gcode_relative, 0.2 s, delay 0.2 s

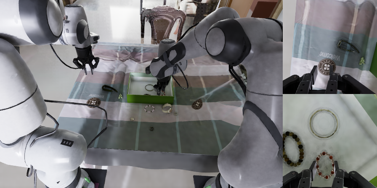R 565 -71 26, 1 -1 -100, 77 -64 1, 40. L 538 345 179, 0 0 -100, 16 -99 0, 30. Camera -214 24 800, 70 2 -72, 6 -100 2

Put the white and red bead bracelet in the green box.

T1 G91 G1 X-0.5 Y0.0 Z-0.5 A0.0 B0.0 C0.0 S0.1
T2 G91 G1 X0.0 Y0.0 Z0.0 A0.0 B0.0 C0.0 S30.1
